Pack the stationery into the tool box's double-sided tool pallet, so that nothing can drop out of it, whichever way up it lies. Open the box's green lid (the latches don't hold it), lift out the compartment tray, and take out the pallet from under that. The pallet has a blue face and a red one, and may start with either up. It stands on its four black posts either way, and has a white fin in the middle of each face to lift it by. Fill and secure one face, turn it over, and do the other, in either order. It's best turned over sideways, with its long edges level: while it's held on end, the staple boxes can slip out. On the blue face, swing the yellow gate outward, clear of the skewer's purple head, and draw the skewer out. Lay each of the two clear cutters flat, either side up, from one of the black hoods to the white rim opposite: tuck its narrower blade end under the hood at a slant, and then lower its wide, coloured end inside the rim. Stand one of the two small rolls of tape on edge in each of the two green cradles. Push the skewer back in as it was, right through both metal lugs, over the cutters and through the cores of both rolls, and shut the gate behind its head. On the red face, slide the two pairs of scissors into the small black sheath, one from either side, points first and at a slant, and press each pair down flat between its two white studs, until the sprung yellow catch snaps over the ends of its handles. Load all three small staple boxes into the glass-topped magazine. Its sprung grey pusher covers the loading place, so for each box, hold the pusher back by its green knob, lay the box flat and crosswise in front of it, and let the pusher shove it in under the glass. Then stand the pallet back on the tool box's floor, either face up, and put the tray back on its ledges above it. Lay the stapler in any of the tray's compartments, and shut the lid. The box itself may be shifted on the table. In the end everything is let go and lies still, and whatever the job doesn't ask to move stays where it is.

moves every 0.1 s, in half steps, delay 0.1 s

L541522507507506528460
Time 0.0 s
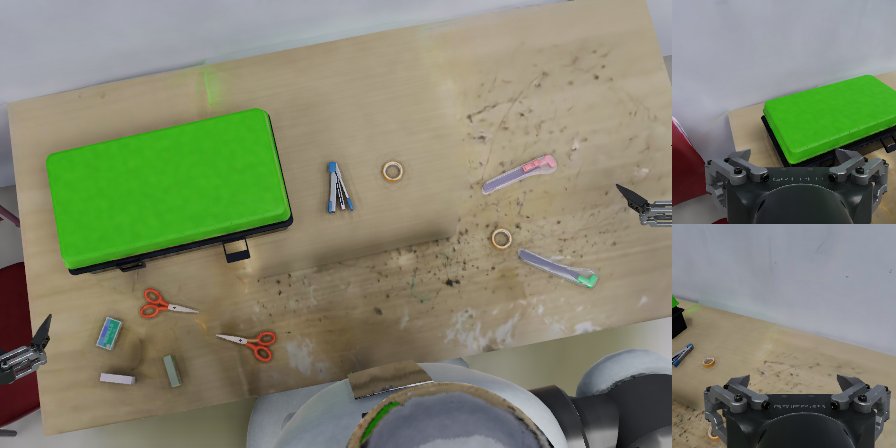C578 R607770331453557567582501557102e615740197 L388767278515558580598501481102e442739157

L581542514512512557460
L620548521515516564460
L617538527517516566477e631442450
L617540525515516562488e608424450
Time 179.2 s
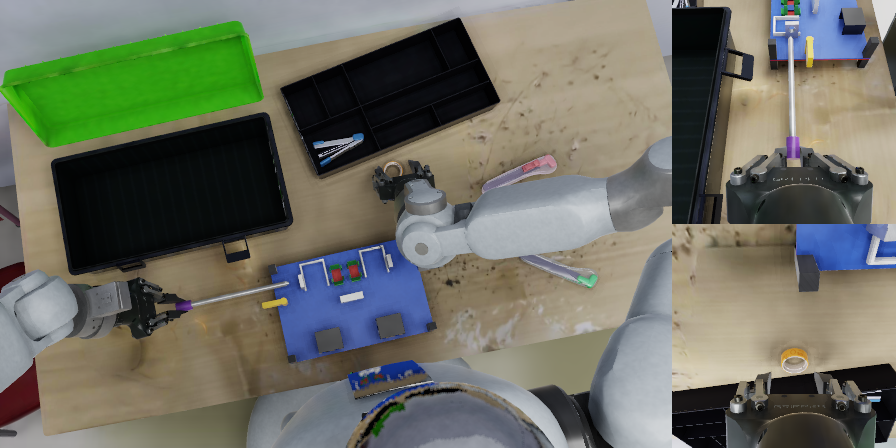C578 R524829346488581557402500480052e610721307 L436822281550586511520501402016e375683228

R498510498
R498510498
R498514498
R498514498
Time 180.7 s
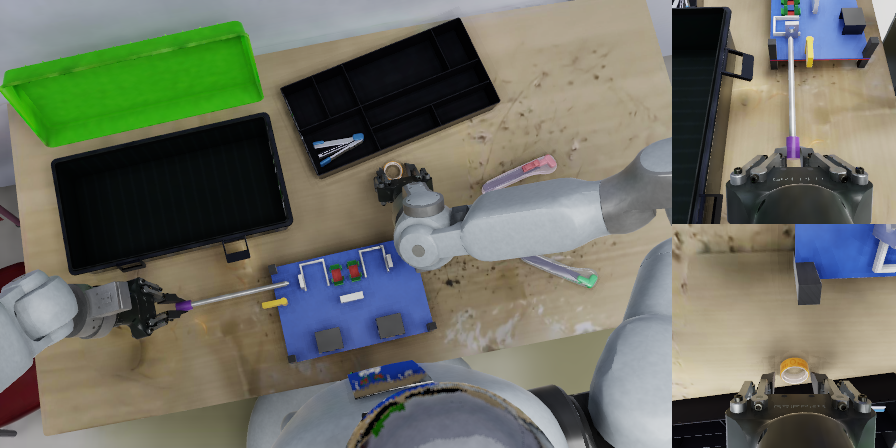C578 R524832346488581557402499480038e608723307 L436822281550586511520501402016e375683228

R498500500500500500468
R498500500500500500468
R500500500500500500468
hold
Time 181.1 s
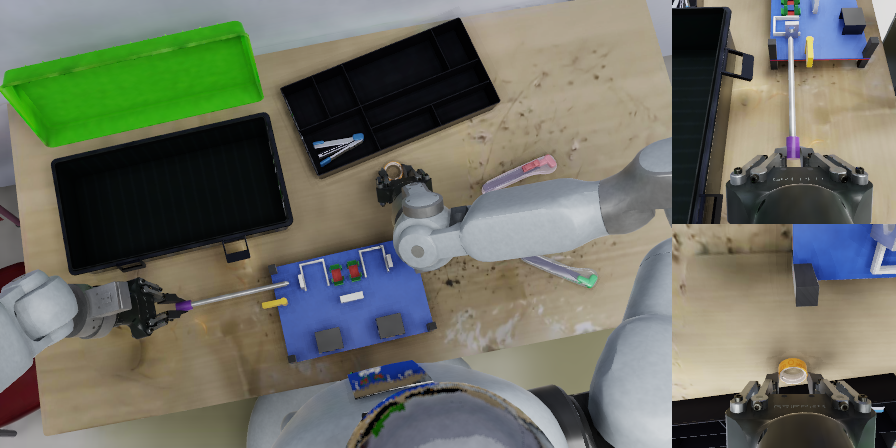C578 R524832346488581557402499480033e608723307 L436822281550586511520501402016e375683228

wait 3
R497456495498502502490
R494412489
R477410480479518517490
R470440462460534529490
R470452464457540535490e537500474
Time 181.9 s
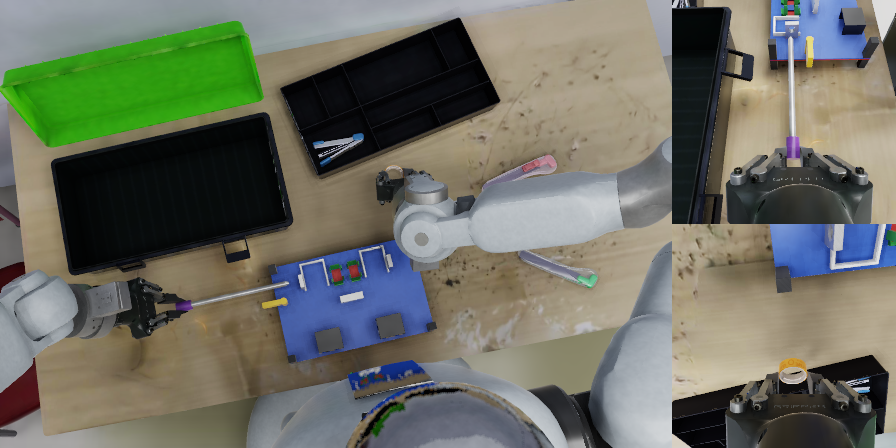C578 R523821340488587547401492490033e613719307 L436822281550586511520501402016e375683228

R469458460455540535490e536508470
R470466452454540532490
R470464454454542532490
R472466452454542532490
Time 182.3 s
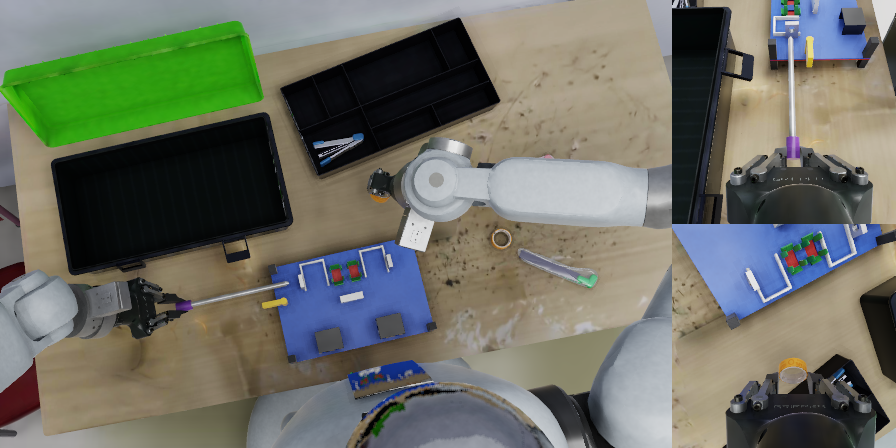C578 R516814329476595520408471526033e619719301 L436822281550586511520501402016e375683228

R474470455454540530490
R474482451454540530490
R472490450454542530490e528530444
R475506445452542530490e527536438
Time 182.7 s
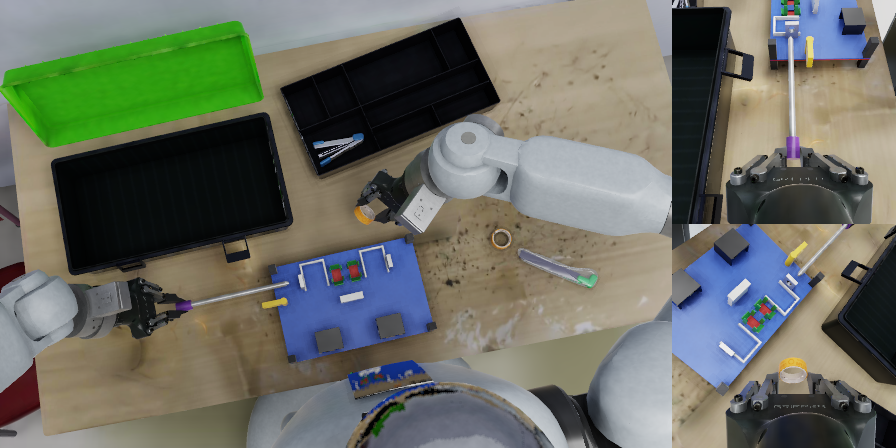C578 R510809319459591500425467557033e625721295 L436822281550586511520501402016e375683228

R470512440452542532490
R474520439452542530490
R473520436452542530490
R477520445457536525490
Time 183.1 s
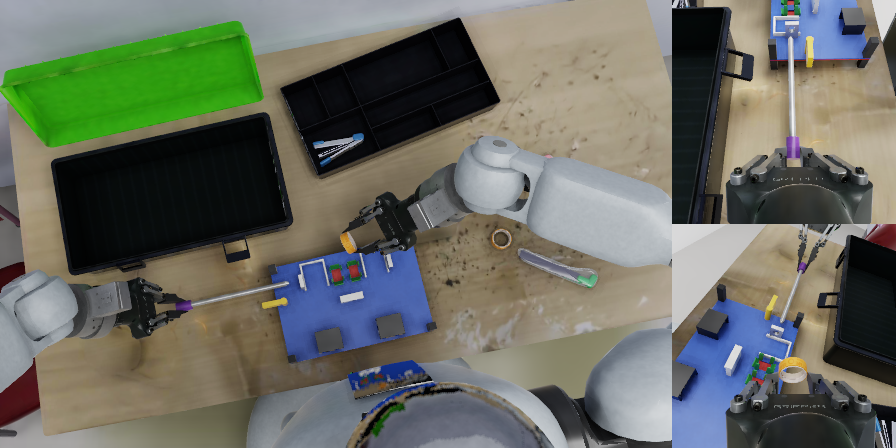C578 R502810305434574485457480588033e630728282 L436822281550586511520501402016e375683228

R482518452462530522490
R485510469475522516490
R490510476484516511490e502520464
R494500491491508506490e500514478
